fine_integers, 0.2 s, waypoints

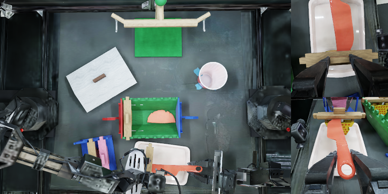R -199 -140 73, 9 96 -25, 100 -9 2, 21. L -189 12 95, -5 -46 -89, -99 11 0, 33. Camera 5 0 900, 7 2 -100, -1 -100 -2
-19857,-14017,7273,-14616,-13535,-11487,2117,-18856,1182,9472,18314,-20488,4497,3341

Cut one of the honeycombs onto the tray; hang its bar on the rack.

-18838,-14105,7352,-14754,-13440,-11497,0,-18856,1182,9472,18314,-20488,4497,0
